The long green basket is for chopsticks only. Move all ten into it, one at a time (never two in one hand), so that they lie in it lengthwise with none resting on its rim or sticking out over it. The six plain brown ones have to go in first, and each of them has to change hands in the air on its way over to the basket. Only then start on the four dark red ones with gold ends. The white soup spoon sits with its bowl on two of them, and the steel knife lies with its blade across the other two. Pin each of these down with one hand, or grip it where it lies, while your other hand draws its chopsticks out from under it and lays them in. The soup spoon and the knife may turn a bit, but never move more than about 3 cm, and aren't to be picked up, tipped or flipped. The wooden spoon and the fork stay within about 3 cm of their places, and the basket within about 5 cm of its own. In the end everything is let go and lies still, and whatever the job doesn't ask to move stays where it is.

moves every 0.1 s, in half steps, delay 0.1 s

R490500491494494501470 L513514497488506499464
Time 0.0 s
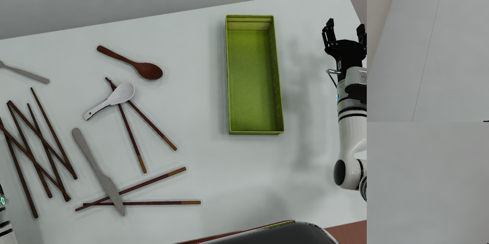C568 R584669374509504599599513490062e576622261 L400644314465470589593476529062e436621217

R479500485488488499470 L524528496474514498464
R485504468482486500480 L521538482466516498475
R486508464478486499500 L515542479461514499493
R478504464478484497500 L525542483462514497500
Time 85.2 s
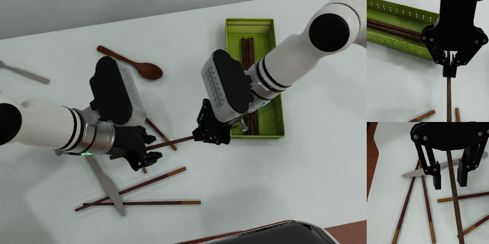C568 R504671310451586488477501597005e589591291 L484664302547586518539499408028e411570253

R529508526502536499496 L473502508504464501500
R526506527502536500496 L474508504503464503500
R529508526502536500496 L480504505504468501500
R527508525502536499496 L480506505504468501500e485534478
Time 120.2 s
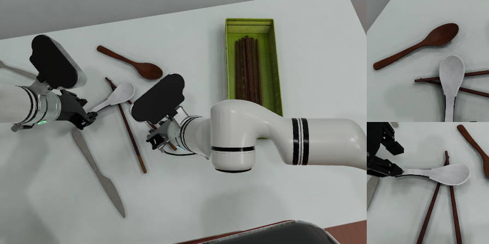C568 R484688320465586537573500568020e565606285 L448681329524590538565514425029e415582253

hold
L506512508501496496500
L512524517502492492500
L518536521502490490500
L520538519502490490500
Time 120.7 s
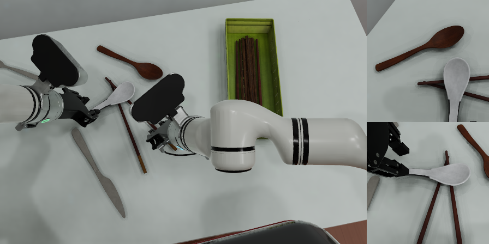C568 R484688320465586537573500568020e565606285 L449684332525588540568513428029e417585253

L518528511502492492500
L515522508501494494500
L509520513501496496500
L508520510501496496500
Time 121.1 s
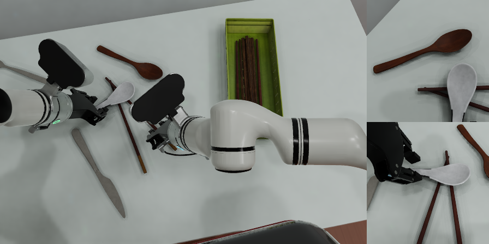C568 R484688320465586537573500568020e565606285 L451688335527587542572511431029e422590254

L511514505
L507512504
L505512505
L507512504
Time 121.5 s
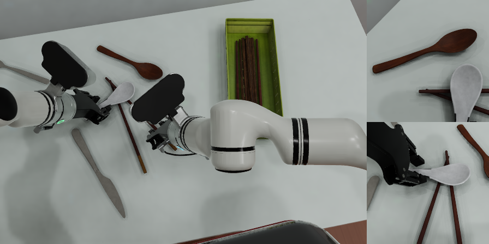C568 R484688320465586537573500568020e565606285 L452692337527586543573511432029e426594255

L507510504
L505508503
L504506501500498500495
L502504499500498500495
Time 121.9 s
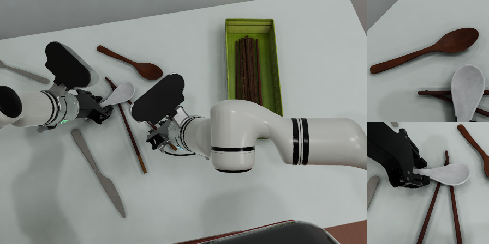C568 R484688320465586537573500568020e565606285 L453694337527586543573510433028e429595256

L500504500500500500494
L496506499500500500494
L500504500500500500494
L500502498500500500494
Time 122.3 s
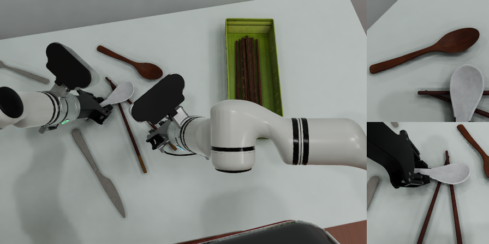C568 R484688320465586537573500568020e565606285 L453694337528586543573510433021e430595256

L499502498500500500494
L498502500500500502494
L496500499500500502494
L496500499500500502495
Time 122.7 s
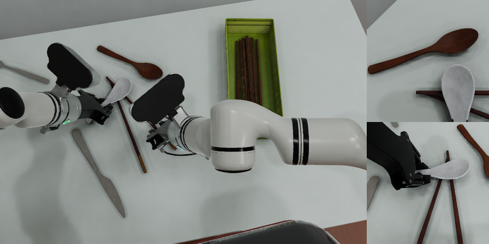C568 R484688320465586537573500568020e565606285 L454694337528586543573510433017e430595256

L498500500500500500495
L498500500500500500507
hold
hold
